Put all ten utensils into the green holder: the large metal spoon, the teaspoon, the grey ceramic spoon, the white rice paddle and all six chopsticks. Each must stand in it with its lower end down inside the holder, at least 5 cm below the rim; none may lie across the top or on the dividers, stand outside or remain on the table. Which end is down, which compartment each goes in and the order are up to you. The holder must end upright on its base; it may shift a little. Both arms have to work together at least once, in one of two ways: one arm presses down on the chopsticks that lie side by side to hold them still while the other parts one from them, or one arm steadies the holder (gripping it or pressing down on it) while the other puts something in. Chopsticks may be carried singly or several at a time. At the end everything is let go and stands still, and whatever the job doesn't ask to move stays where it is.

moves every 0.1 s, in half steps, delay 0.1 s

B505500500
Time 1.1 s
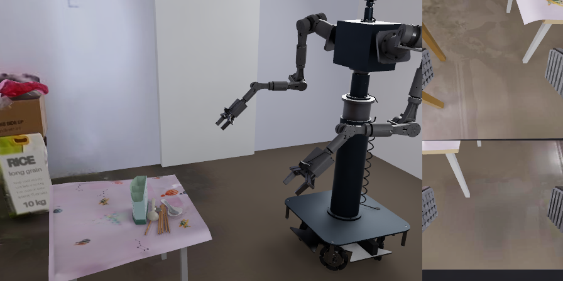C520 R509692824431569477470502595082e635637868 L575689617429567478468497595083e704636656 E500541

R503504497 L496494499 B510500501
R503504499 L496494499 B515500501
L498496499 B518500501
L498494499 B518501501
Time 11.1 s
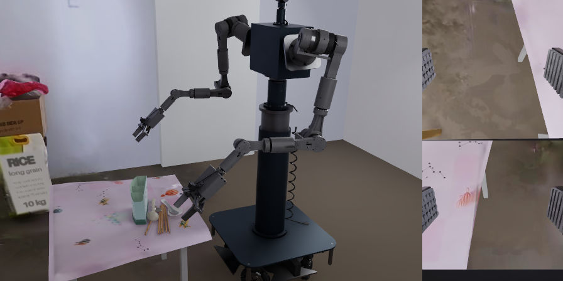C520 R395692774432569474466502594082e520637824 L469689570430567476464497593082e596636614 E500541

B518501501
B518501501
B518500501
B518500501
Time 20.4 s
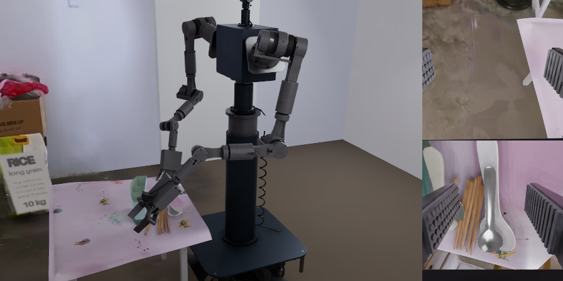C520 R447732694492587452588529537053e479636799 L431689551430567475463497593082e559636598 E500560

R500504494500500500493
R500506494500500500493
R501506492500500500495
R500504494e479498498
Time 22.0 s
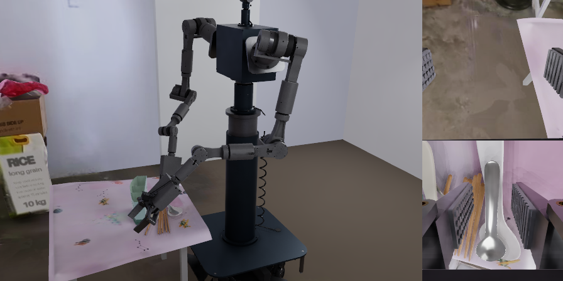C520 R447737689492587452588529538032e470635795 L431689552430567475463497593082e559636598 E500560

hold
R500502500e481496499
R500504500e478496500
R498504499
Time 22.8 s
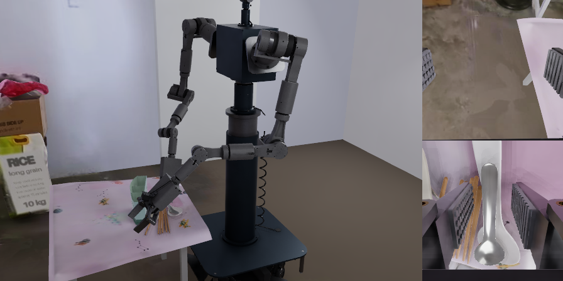C520 R447739689492587452588529538032e468635794 L431689551430567475463497593082e559636598 E500560

R500504500
R500504500e484496498
R500504500e482496497
R500500500
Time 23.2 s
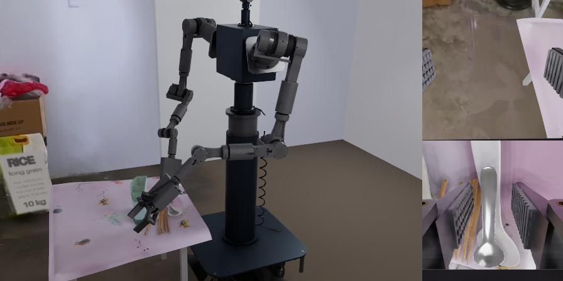C520 R447740689492587452588529538032e466634794 L431689552430567475463497593082e558636598 E500560

R500500500
R499500502
R499498502
hold
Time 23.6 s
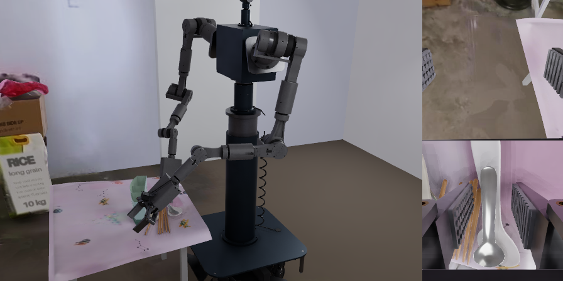C520 R447740689492587452588529538032e466634794 L431689552430567475463497593082e558636598 E500560

R502500501500500500468
R500500500500500500468
R500500500500500500481
R501500498500500500489
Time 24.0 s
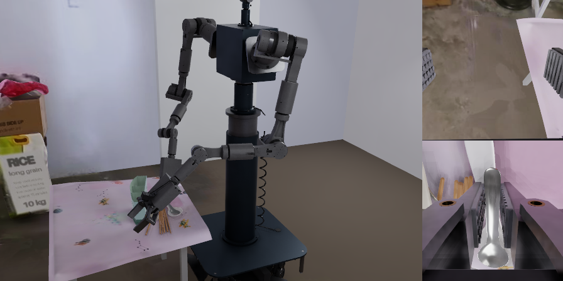C520 R447740689491587452588529537012e466634794 L431689552430567475463497593082e558636598 E500560

R501500498500500500489
R500498500500500500489
hold
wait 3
R495478491502494507490 L500502517506494496496
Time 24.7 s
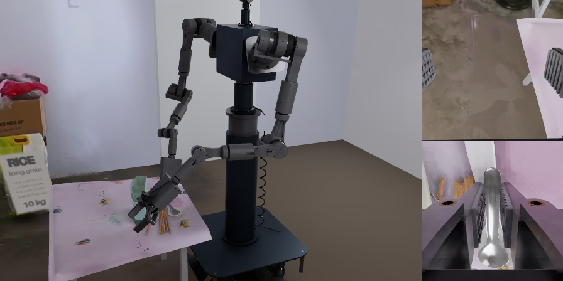C520 R447740689491587452588529538012e466634794 L431689552430567475463497593082e558636598 E500560

R492456482506490513490 L500502534514490492500
R490442477508486518490 L496502554519486490492e473500502
R489434474508482524490 L495500562522482487493e464498499
R495458481503488514490 L495498541512490492500
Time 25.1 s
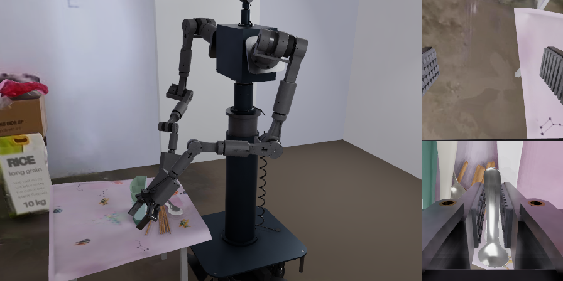C520 R445731687485589456580537547012e466634793 L432690560438575476453489588075e554637601 E500560

R496466483503488514490e485496490 L491496544514488492495
R489456483509482525490 L499504564523482485500e458494498
R495468485506488517490 L493498545514490491500e476494473
R498468482505488515490 L493498540512490492495
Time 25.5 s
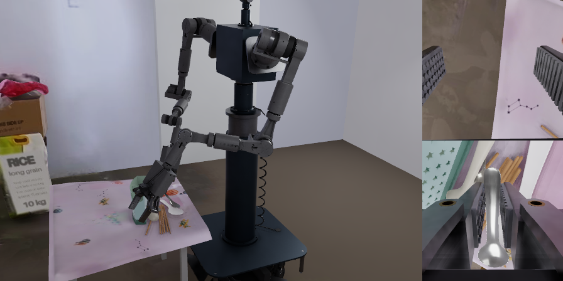C520 R443722683477588458569545557012e464634790 L431690572447582481443482580069e546636602 E500560

R495458481508482523490e478492479 L498504559522482487500
R494472487505488515490e476492484 L494500547516490493500e471492486
R494468483504488517490 L493498545514488493494e471490476
R490456481508482524490 L501504556519484484495
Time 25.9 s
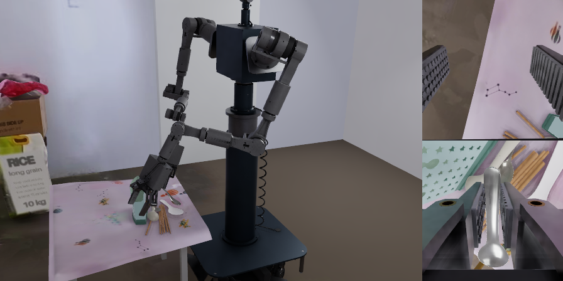C520 R442715680470587460556550566012e462633786 L431691581455588486433477571064e539635601 E500560

R498470484505486515490 L494498543514490491500
R498470484505488515490 L490496546516488493495
R493458480508482523490e476488469 L497502563522482487500e459486488
R497472486507488516490e473488476 L496500543514488491500e472486467
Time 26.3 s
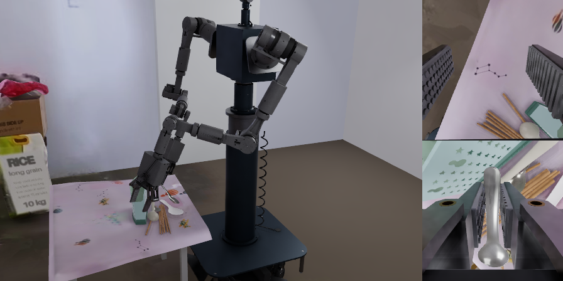C520 R440708678462584462541553575012e460632782 L432691593465593494423475559057e531633603 E500560

R494468483506488517490 L496500537513490490495
R493458480508482524490 L498504559522482487495
R498470482505488515490 L496500543514488493500
R497470481505488515490 L496500543514488491495e473486481
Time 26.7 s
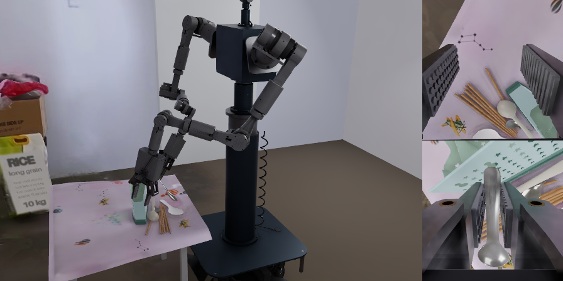C520 R439701674454580461524553581012e456629776 L431692604472596503416474548050e524630602 E500560

R492460477508482524490e476482467 L498502564523482485500e465482480
R498472484505488515490e477484471 L497500535512490492500
R495468481506486517490 L496500533514490493500
R493456474509482525490 L499502545523482485500e470484488
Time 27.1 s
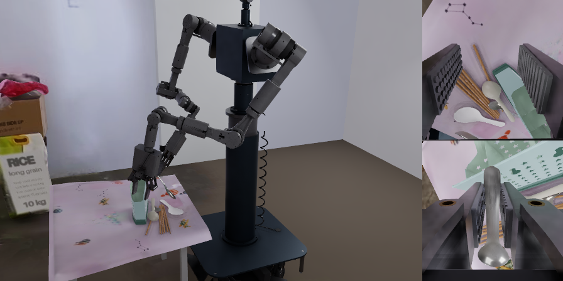C520 R438694670448575460509551585012e453627770 L431692613479597513410476535046e518627600 E500560

R494452467509480527490 L497498535520484487500e473482476
R494454467511478528490 L497498518514488491500
R492456467511478528490 L498500516514486491500
R490456466509480527490 L499500519516488491500
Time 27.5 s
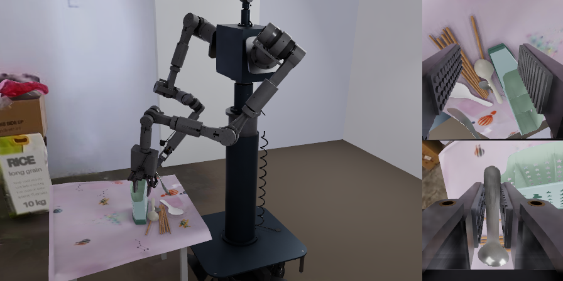C520 R437684664440567456485544589012e451623763 L431692620486596525404481521046e513624598 E500560

R486458464511480528490 L497498518516488491500e486486475
R482460463511478528490e475470464 L497500518515486489500e485486473
R474462468509478527490e468468472 L499502513513488490500
R466462472511480528490 L498500516514488491500
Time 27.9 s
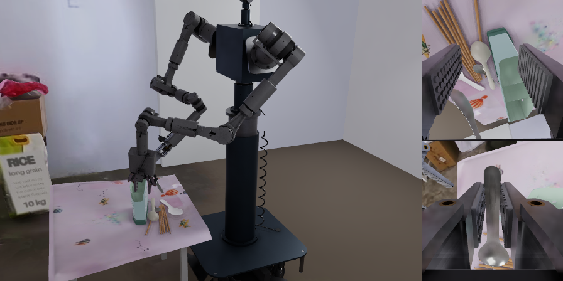C520 R433675656434557451462531587012e447618756 L431692625491593535401487510046e510622596 E500560

R463466479511480528490 L499500519516488491500
R465470486508482524490 L498498516514490493500e491492484
R472482493507490516490 L500500511509492495500e495492479
R479486494506490513490 L500500504506494496500
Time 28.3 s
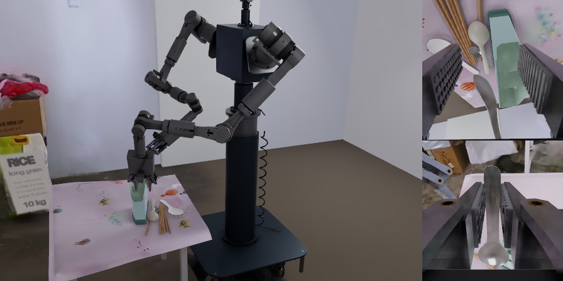C520 R426669652431548446446516583012e440613754 L431692630493589545400492500046e508621594 E500560

R480484496503490514490 L500500506507494494500
R481486499504492512490 L499500508507494494500
R486490499505492509490 L499498508506496496500
R486490497502494507490 L499500504505496498500e500494485
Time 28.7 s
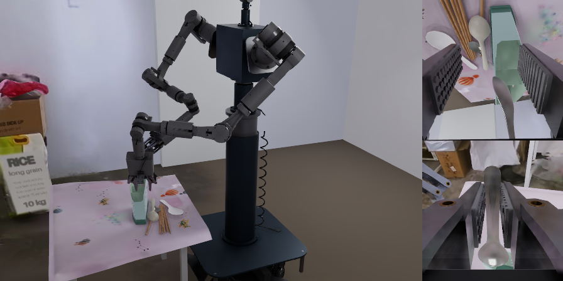C520 R422666651431544443440508579012e436610754 L431692631495587549400497495046e507620593 E500560

R492494499 Le501496481
R496496500501498503490 L503502499501498498500
R494496500502498505490 L501502503503498497500
R492494499502496505490 L500500506505496498500
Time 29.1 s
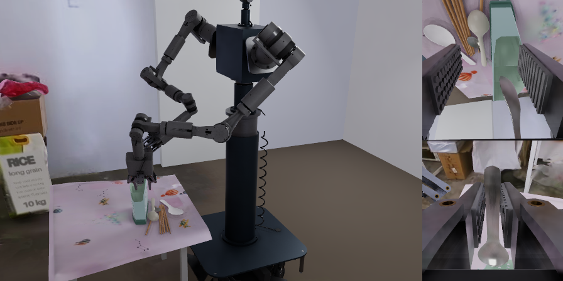C520 R420665651431542441437505578012e434609755 L431692632495586551400498493046e507619591 E500560

R492494499502496505490 L500500506505496498500
R489494500502496505490e496504509 L500500506503496497500
R496498500e500506511 Le499494487
Le500494485
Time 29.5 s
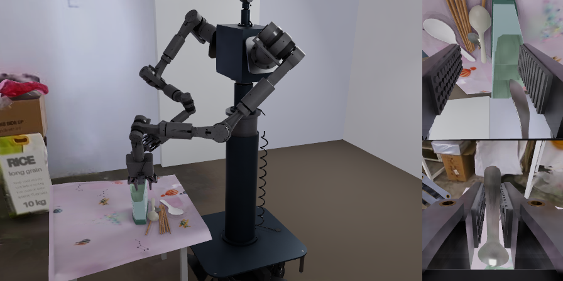C520 R418663650431540439434501575012e433608755 L431692633495584554400500490046e507619591 E500560

L501502496
hold
hold
hold
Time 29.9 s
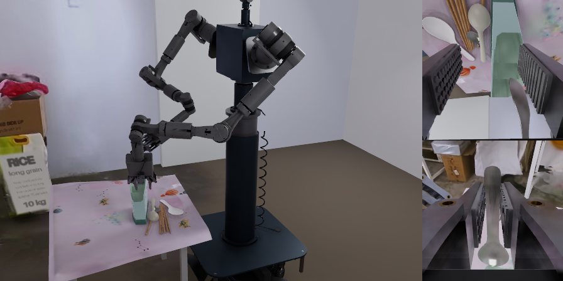C520 R418663650431540439434501575012e433609756 L430692633495584553401500490046e507618590 E500560

hold
R500518500
R500536500
R497552501501502496490
R497560501
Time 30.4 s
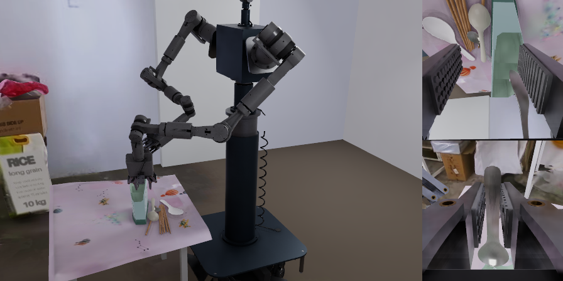C520 R418668650431540439434501575012e435610756 L430692633495584553400500490046e507618590 E500560

R496562500503500497490
R494564498504500495490
R494564500503500493490
R494560500503500493490e524518505
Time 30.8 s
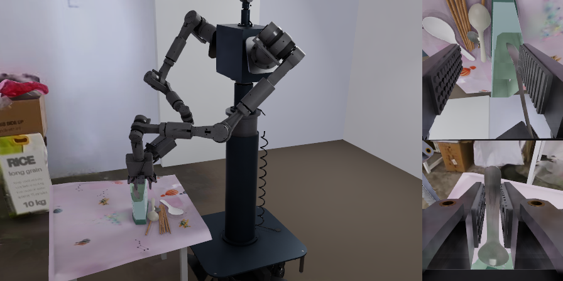C520 R417682650433544440434502575012e439613756 L430692633495584553400500490046e507618590 E500560

R494536500e520514504
R497530501503502497490
R496534499504500495490
R496530499502500494490
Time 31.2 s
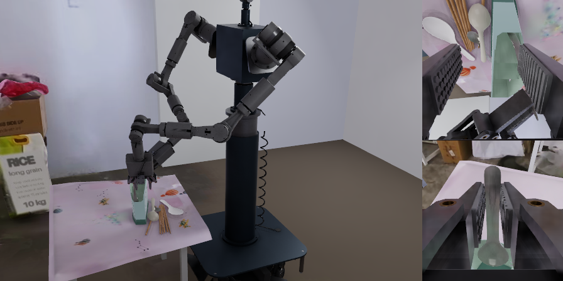C520 R416690649434548441434502575012e442615756 L430692633495584553400500490046e507618590 E500560

R496524500
R496514500
R498514499501500496490
R498514499
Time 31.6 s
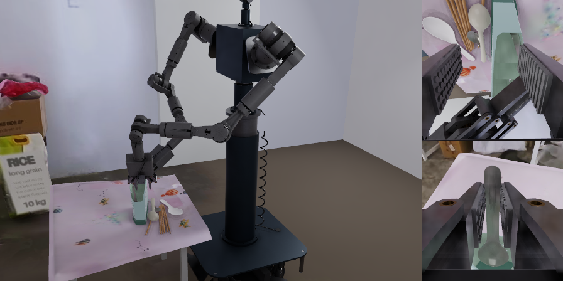C520 R416695649436550442434503575012e444616755 L430692633495584553400500490046e507618590 E500560

R497510501e509508506
R498510499e510510506
R499512502501500498490
R500510500
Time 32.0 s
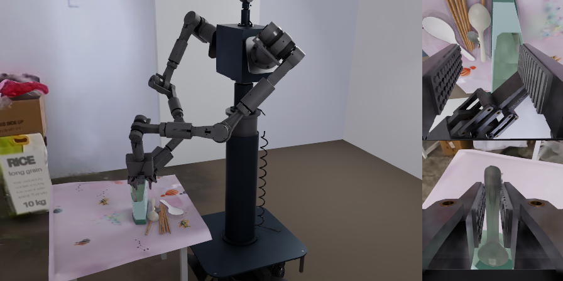C520 R415698649436551442434504575012e445617755 L430692633495584553400500490046e507618590 E500560

R498510499501500498490
R497508501
hold
hold
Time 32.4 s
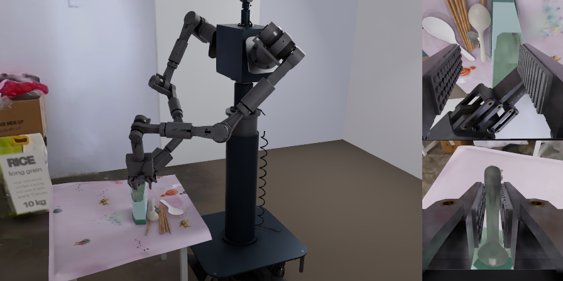C520 R415699649437552442434504575012e446617755 L430692633495584553400500490046e507618590 E500560

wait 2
R500500500500500500514
R500500500500500500514
R500500500500500500512
R500500500500500500505
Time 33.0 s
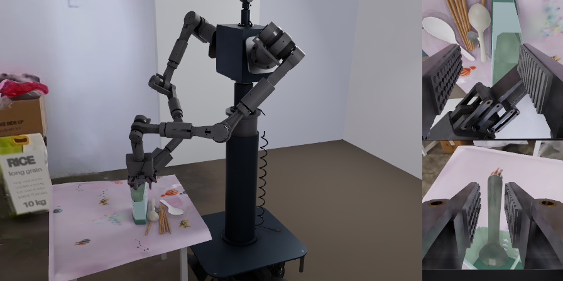C520 R415699649437552442434504575021e445617755 L430692633495584553400500490046e507618590 E500560

hold
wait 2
R514486514
R530472527
R541458549501500498505
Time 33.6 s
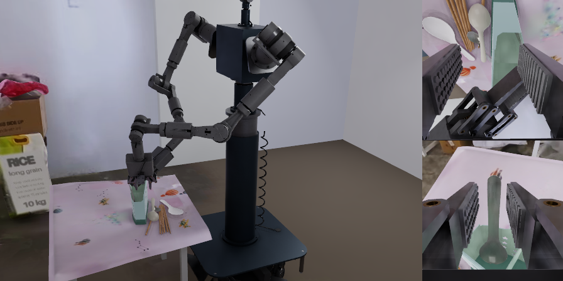C520 R417697651437552442435504576023e444617757 L430692633495584553400500490046e507618590 E500560

R546448568501500498505
R546446574500500500508
R547444577500500500506
R546446574500498500508
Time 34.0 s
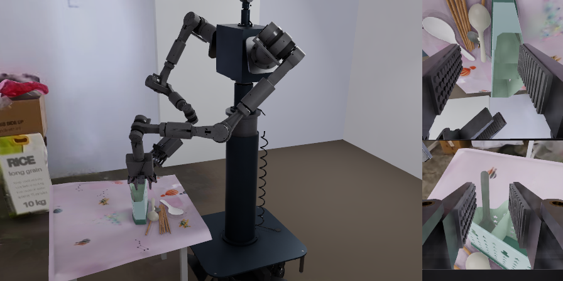C520 R427686665436552443435504576028e439619768 L430692633495584553400500490046e507618589 E500560

R545448572500498500506e495512556
R534460554500500500506e502512544
R525476540
R514488519
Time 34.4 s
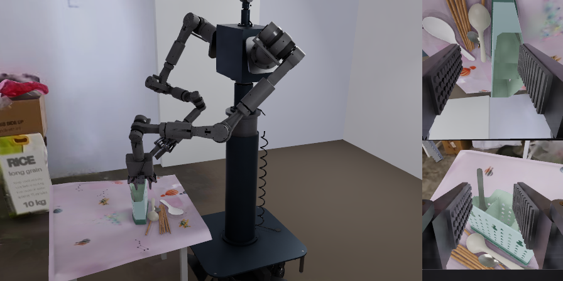C520 R435676679437552443435505576034e438621778 L430692633495584553400500490046e507618590 E500560

R502498505
hold
hold
R499508502501500498500e499500502
R493528508504506491500e503502503
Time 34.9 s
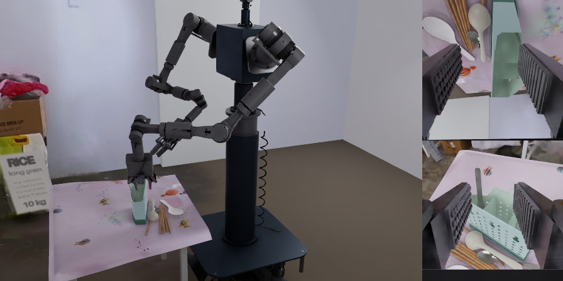C520 R436675680437552443435505576035e438621779 L430692633495584553400500490046e507618590 E500560

R487552516507516481500e509506504
R483574526508524473500e513510505
R484592535510530465500e516510508
R490602541511536457500e517512511
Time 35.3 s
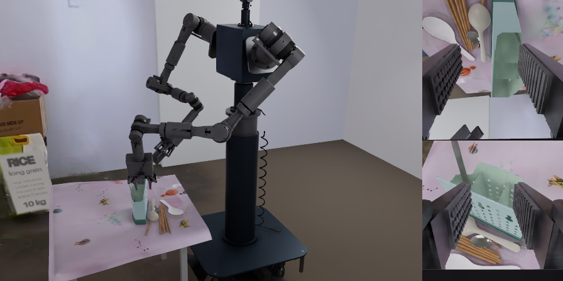C520 R433688685440566454447510584035e440622780 L430692633495584553400500490046e507618590 E500560

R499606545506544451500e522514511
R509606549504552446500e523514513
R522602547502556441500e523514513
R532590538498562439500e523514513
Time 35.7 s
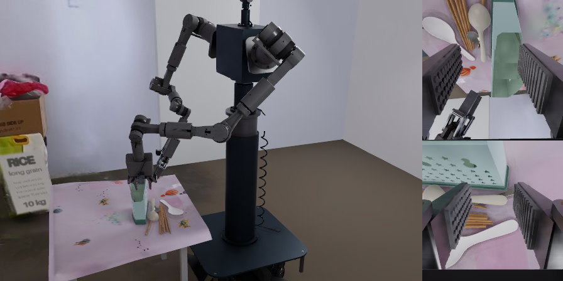C520 R435712695459588476486520597035e444625782 L430692633495584553400500490046e507618590 E500560

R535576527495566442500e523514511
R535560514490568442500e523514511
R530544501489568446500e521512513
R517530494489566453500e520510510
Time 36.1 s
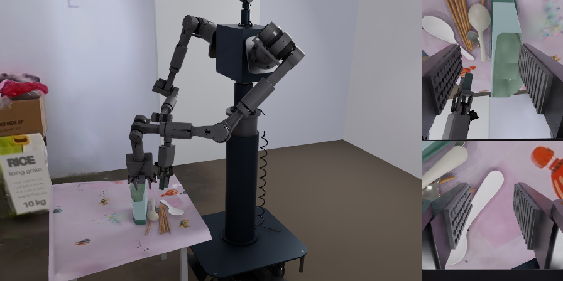C520 R443727699493598482544519588035e449628785 L430692633495584553400500490046e507618590 E500560

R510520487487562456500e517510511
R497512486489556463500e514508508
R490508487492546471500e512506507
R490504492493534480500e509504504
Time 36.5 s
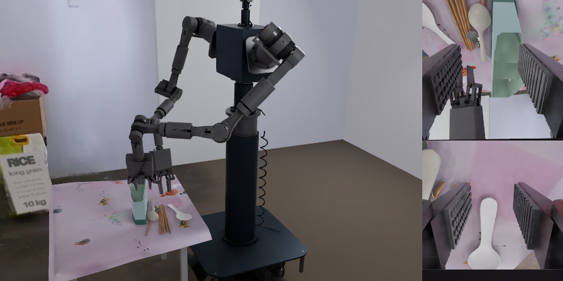C520 R444731696514595471582506558035e452630787 L430692633495584553400500490046e507618590 E500560

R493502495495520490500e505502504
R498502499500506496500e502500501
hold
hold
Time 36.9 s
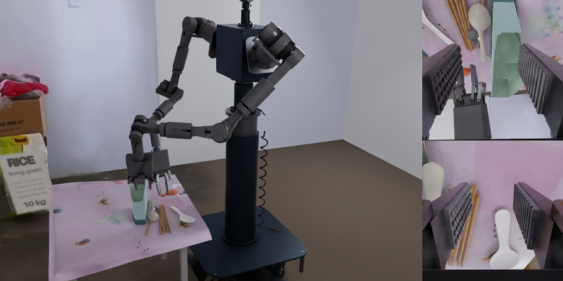C520 R443732695517593467589501546035e453630787 L430692633495584553400500490046e507618590 E500560

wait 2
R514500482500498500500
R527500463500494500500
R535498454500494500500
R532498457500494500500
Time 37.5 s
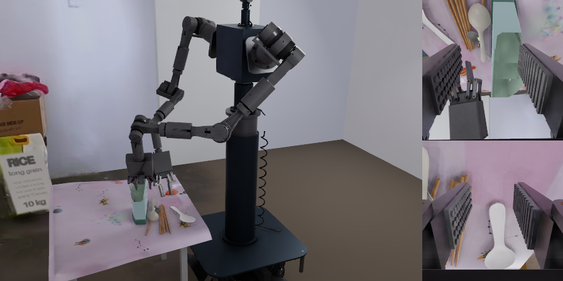C520 R447732691518593468588500548035e455630783 L430692633495584553400500490046e507618590 E500560

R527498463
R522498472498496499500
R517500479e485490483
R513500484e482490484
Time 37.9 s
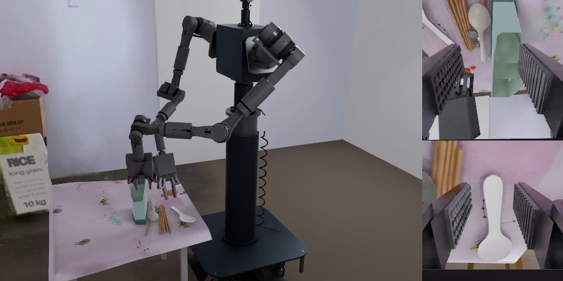C520 R453732684519593468586500551035e456630777 L430692633495584553400500490046e507618590 E500560

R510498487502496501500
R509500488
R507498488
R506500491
